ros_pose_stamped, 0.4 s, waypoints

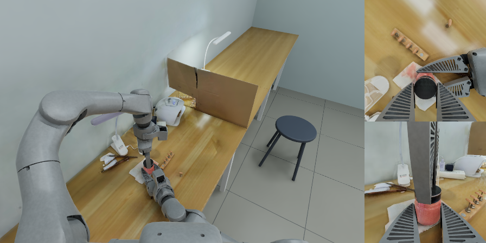R 534 158 17, 86 44 -28, 46 -89 0, 53. L 534 157 70, 0 1 -100, -98 -21 -1, 48. Camera -125 1 878, 76 0 -64, 2 -100 2
right_pose: {position: {x: 0.5337, y: 0.1577, z: 0.0170}, orientation: {x: -0.776, y: -0.188, z: -0.585, w: 0.141}}
right_gripper: {position: 0.0526}
left_pose: {position: {x: 0.5339, y: 0.1567, z: 0.0695}, orientation: {x: -0.779, y: 0.627, z: 0.001, w: 0.005}}
left_gripper: {position: 0.0476}

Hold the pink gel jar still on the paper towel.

right_pose: {position: {x: 0.5335, y: 0.1580, z: 0.0167}, orientation: {x: -0.776, y: -0.187, z: -0.585, w: 0.141}}
right_gripper: {position: 0.0381}
left_pose: {position: {x: 0.5329, y: 0.1565, z: 0.0616}, orientation: {x: -0.777, y: 0.629, z: 0.001, w: 0.003}}
left_gripper: {position: 0.0431}
